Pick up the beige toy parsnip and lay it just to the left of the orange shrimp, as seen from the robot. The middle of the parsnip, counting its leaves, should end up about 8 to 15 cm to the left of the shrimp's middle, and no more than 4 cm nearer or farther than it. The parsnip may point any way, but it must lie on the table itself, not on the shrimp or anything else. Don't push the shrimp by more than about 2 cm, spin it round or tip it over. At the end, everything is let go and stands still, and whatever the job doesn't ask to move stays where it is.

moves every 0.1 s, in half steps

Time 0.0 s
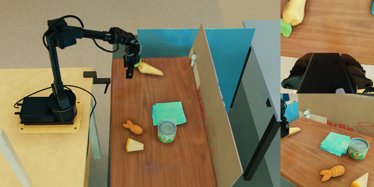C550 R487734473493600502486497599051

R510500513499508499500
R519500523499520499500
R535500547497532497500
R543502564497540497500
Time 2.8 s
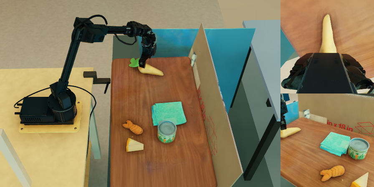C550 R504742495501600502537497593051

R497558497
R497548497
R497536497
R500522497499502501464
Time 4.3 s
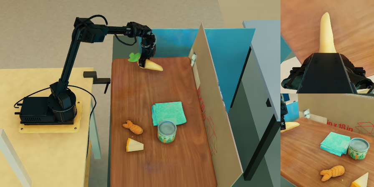C550 R503742494499600500538500593031

R501474501
R500498500
R500506500
R500504500
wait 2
R495502483499506501490
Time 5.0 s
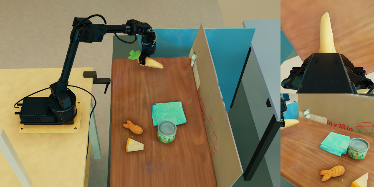C550 R503740494499600500538500592031

R489502466499512501490
R480498439500522500490
R476494418501532499490
R471492398500538500490
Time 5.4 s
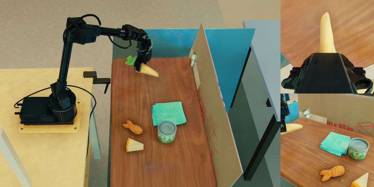C550 R498740483499600500551501586031

R466494388500542500490
R468498392500542500490
R471500398501540499490
R475508410501534499490
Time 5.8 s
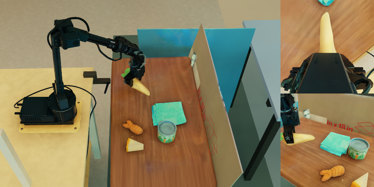C550 R492740463499600500571501570031

R476516420501532499490
R481528437501524501490
R484534449501518501490
R489538469501510501490
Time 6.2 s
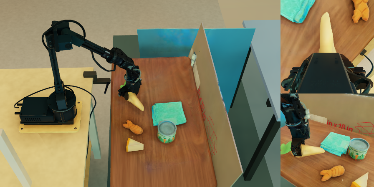C550 R489745452501600500581499558031

R493540482
R495538489
R492536489
R496518496
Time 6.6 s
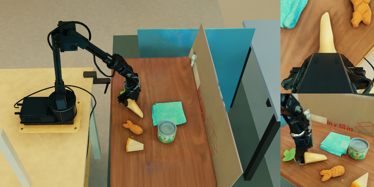C550 R489751450501600500582499558031

R497502503
hold
hold
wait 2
R499500501500502503521
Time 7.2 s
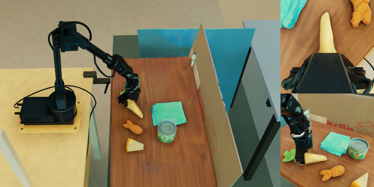C550 R489752449501600500582499558033

R501500501500502500521
R500502500500500500515
hold
hold
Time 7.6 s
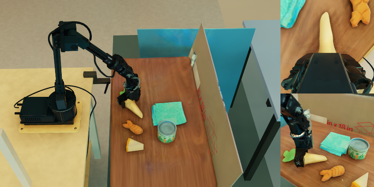C550 R488752449500600500582500558050

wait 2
R500478500
R500458500
R501426501
R507402502
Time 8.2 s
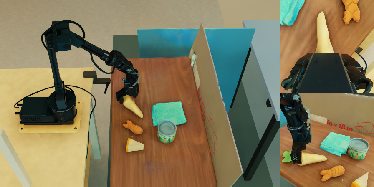C550 R487743449496600499582503557050

R508404500502500493500
R507416502
R504456501
R503490500
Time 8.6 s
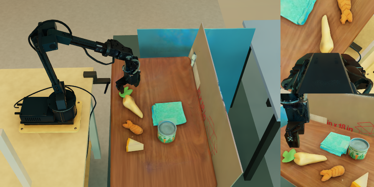C550 R488731449499600500582501557050

R500504500
hold
hold
hold
